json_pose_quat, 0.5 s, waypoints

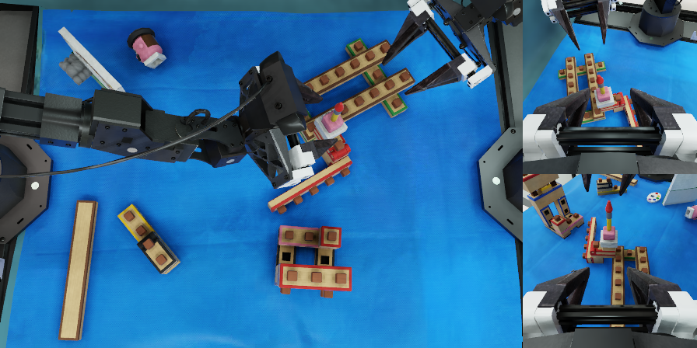R 140 -204 151, -47 74 -48, 85 53 0, 53. L 51 -73 189, 29 -84 -47, -95 -30 -4, 58. Camera -163 15 770, 23 -1 -97, 0 -100 1
{"right": {"position": [0.140, -0.204, 0.151], "rotation": [0.447, -0.414, -0.753, -0.248], "gripper": 0.053}, "left": {"position": [0.051, -0.073, 0.189], "rotation": [0.291, 0.686, -0.513, 0.427], "gripper": 0.058}}

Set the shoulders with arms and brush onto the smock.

{"right": {"position": [0.145, -0.205, 0.154], "rotation": [0.442, -0.417, -0.752, -0.253], "gripper": 0.054}, "left": {"position": [0.056, -0.054, 0.142], "rotation": [0.229, 0.753, -0.446, 0.425]}}
